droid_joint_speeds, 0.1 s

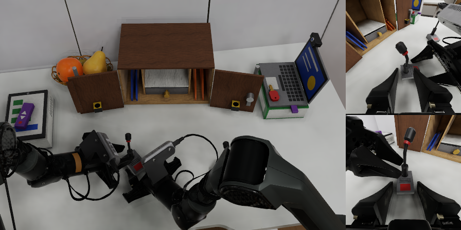R joints 63 132 -50 39 -54 -10, 298 66 21, 76 46 -45, 51 -86 -2, 58. L joints -4 120 -37 68 -53 -13, 322 101 50, 33 -79 -52, -92 -39 1, 35. Camera -125 36 869, 56 -8 -83, -14 -99 0

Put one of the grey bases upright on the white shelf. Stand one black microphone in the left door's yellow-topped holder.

[0.01, -0.02, 0.02, 0.00, 0.01, 0.00, 0.42, -0.04, 0.06, -0.02, -0.06, -0.01, 0.04, 0.66]
